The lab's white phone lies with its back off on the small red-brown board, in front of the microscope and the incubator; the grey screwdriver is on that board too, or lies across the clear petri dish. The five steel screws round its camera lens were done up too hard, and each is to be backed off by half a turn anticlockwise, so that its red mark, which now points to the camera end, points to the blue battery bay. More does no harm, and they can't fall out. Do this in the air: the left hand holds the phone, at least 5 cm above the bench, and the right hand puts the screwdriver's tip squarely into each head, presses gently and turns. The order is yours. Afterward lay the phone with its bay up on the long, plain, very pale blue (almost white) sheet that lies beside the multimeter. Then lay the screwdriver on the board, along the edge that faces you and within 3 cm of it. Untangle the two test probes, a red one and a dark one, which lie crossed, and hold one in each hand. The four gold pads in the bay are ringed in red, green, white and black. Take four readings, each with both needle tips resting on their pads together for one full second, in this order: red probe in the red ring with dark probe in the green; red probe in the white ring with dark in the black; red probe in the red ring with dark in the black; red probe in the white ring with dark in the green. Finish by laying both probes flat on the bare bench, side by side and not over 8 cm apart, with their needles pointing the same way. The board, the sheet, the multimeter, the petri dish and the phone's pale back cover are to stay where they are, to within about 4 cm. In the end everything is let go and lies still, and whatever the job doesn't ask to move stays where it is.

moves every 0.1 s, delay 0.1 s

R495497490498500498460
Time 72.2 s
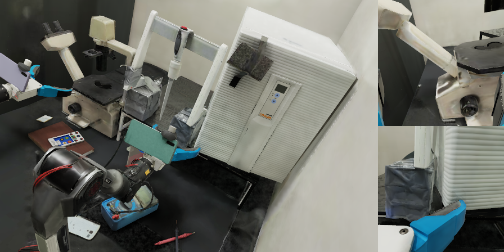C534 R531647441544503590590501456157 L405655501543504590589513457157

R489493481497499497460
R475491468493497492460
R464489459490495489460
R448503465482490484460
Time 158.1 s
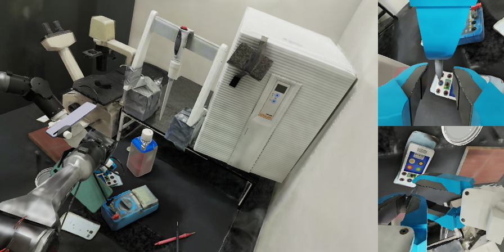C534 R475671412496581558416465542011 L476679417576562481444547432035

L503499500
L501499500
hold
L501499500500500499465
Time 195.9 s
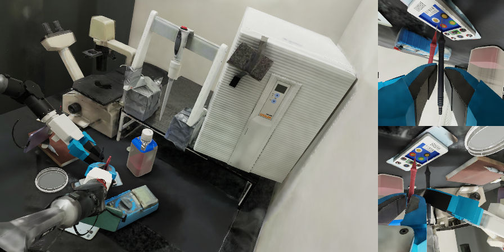C534 R475675413495559581402482506007 L471678420582550472518524596009

R498508497 L499510502
R498505498 L500509502
R499503499 L500506501
R499503498 L500504501
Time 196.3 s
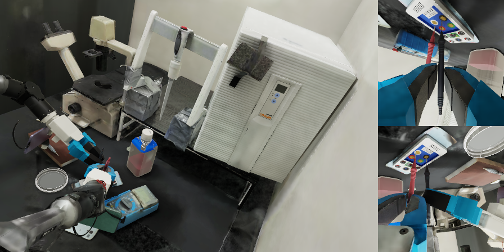C534 R475676413494559581402482507007 L471680421582551473517524596009

R499503498 L499504501
R498503498 L499504501
R497503498 L499504501
R498503499 L499503500
R498503499 L499503500
R498502499 L500503501
R499501499 L500503501
R500502499 L499502500
R499502499 L499502500
R499501499 L500502501
L500502500
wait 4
R500495501
R501488503
R501483502
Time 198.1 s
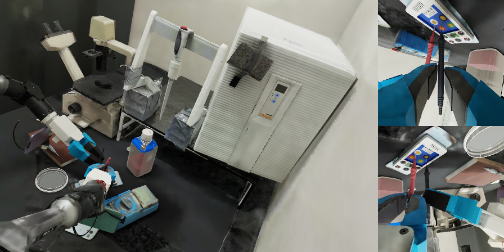C534 R475676413494559580402481507007 L471680421582551473516524596009

R500477503
R501478504
R503478506504500499494
R505478508505501499494
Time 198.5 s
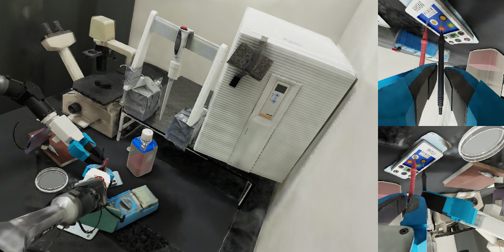C534 R473676411492563577402480506007 L471680421582551473516524596009

R505478509506501498494
R503481509506501498494
R502484508506501498494
R504487507505501499494
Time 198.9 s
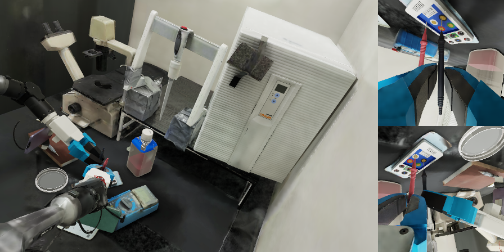C534 R473676411492563578402480506007 L471680421582551473516524596009

R505488506504502499494
R504490505503501499494
R505491505503502499494
R505491505503502499494
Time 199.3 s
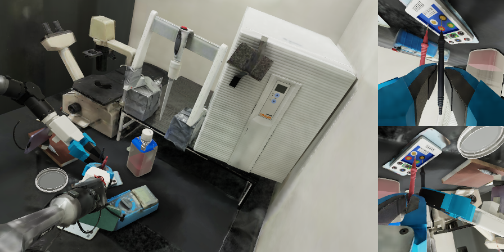C534 R473675412492561578402480505007 L471680421582551473516524596009

R505491505503502499494
R505492504503501499494
R504493503
R501495502
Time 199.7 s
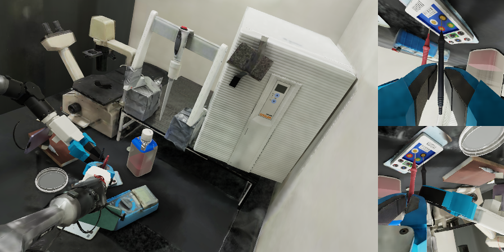C534 R474674412493560579402481506007 L471680421582551473516524596009

R501497501
R501498501
hold
hold
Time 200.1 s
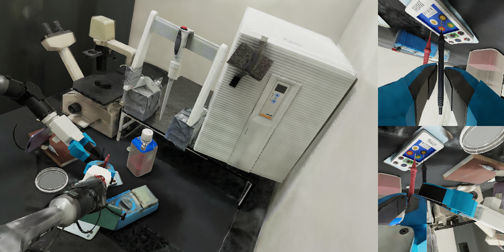C534 R474673413493559580402481506007 L471680421582551473516524596009

hold
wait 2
R498502500
R498504500
R498507500
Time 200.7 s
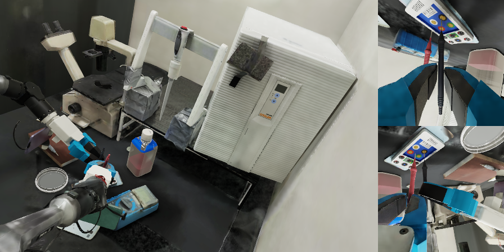C534 R474672413493559581402481505007 L471680421582551473516524596009

R499511499
R500516498
R501518497
R501516496
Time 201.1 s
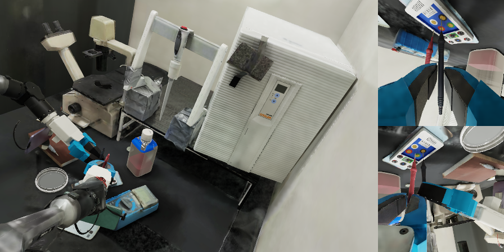C534 R474673414493558581402481505007 L471680421582551473516524596009

R500514496
R500511496
R500510497
R500509497
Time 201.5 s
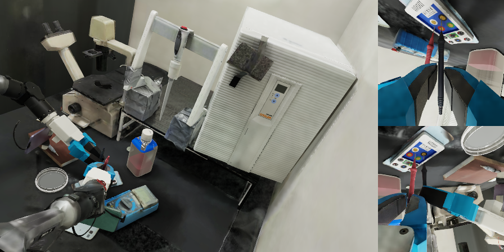C534 R474675413493558582402481505007 L471680421582551473516524596009

R500509497
R500509496
R500509496
R500508497
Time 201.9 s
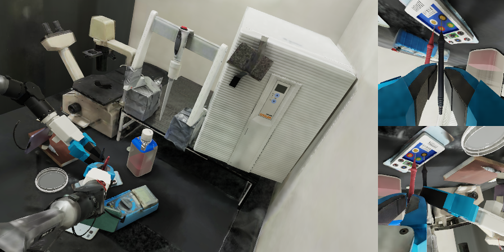C534 R474675413493558581402481505007 L471680421582551473516524596009

R500505498
R500504499
R500503499
R500503499
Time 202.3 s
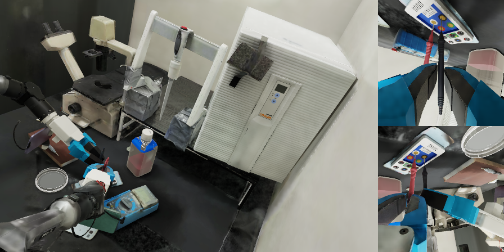C534 R474676413493558581402481505007 L471680421582551473516524596009

R500503499
R500502499
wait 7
R501495501
R501489502
R501483502
R498478502
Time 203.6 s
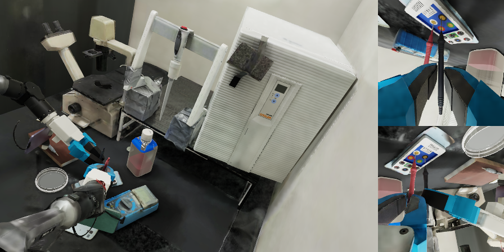C534 R475676413494559580402481507007 L471680421582551473516524596009

R498479503
R498480504
R499482505503500500494
R499482506503500500494
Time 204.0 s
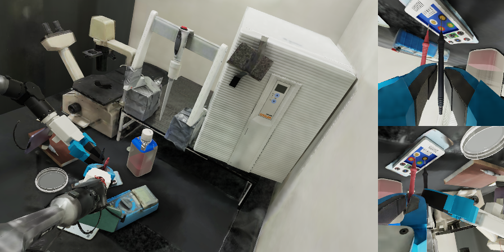C534 R474676412493562578402481506007 L471680421582551473516524596009

R500482507504500500494
R502482508504500500494
R505487510503499500494
R508493510
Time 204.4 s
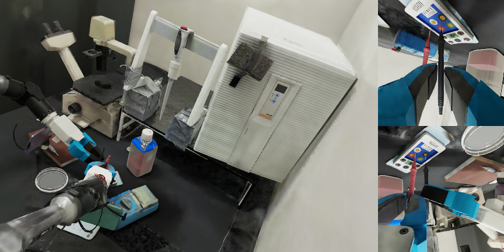C534 R475673413494561579402481507007 L471680421582551473516524596009

R508498510
R506501509
R503500506
R501498504
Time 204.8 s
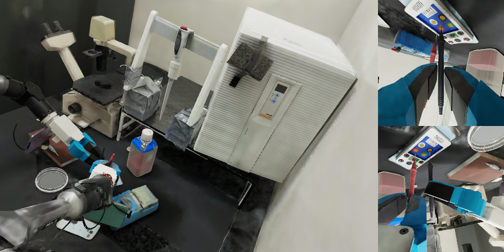C534 R478673415494560580402482506007 L471680421582551473516524596009

R499497503
R499497503
R499498502
R498498502
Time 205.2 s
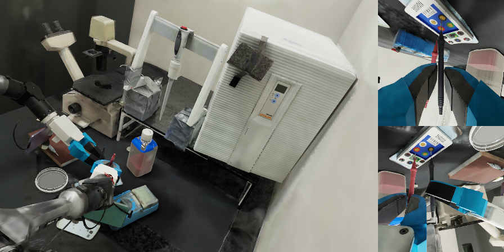C534 R478673415494560580402482506007 L471680421582551473516524596009

R499498502
R499498502
hold
hold
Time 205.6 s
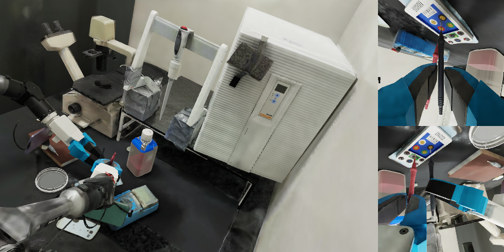C534 R478672416493559580402481506007 L471680421582551473516524596009

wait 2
R499502500
R498504499 L500500500
R498508499
R498512498
R500515497
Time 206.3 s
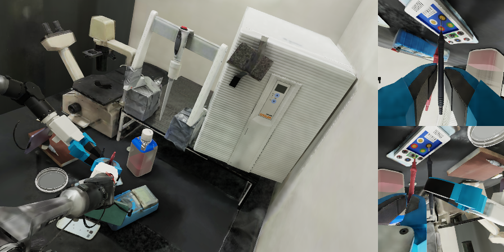C534 R478672416492559581402480505007 L471680421582551473516524596009

R503515497
R504513496
R503511496
R503509496
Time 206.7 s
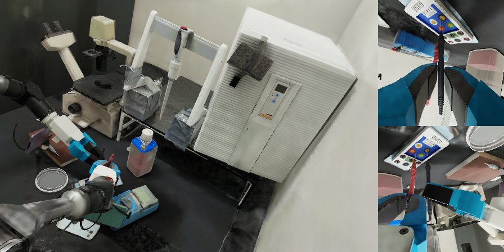C534 R477675416492558581402480505007 L471680421582551473516524596009

R503508496
R503507496
R503507496
R503507497
R503506497
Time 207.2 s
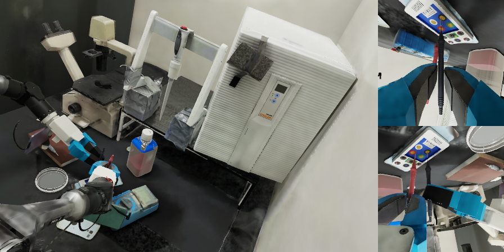C534 R477676416492559581402480505007 L471680421582551473516524596009

R503505497
R502504497
R502504498
R501504498
R501504498
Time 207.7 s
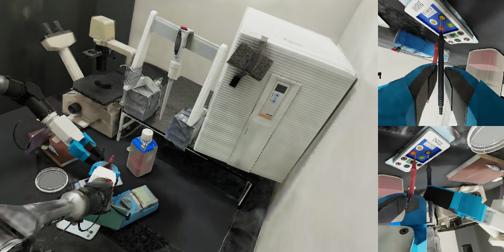C534 R477676416492559581402480505007 L471680421582551473516524596009

R501504498
R501503498
R500503498
R500503498
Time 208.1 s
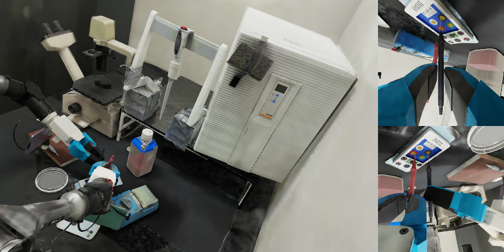C534 R477676416493558581402480506007 L471680421582551473516524596009

R500503498
R500503498
R500503499
R500502499
R500502499
R500502499
R500502499
R500502499
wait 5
R501495501
R501489502
R501483502
R499477503
R498478504
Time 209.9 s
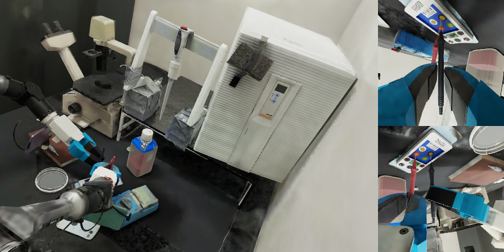C534 R479676415494561579402481507007 L471680421582551473516524596009

R496478506503499500494
R495479508504499501494
R495478509505498501494
R496482508505498501494
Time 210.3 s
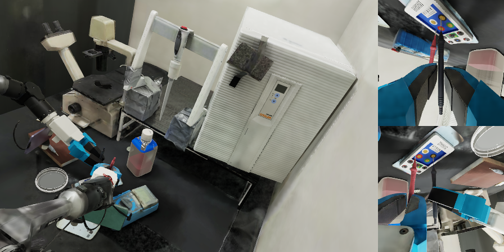C534 R479676414495563578402482508007 L471680421582551473516524596009

R497485507505498501494
R499486507505499501494
R498487507504500501494
R496487506503500502494
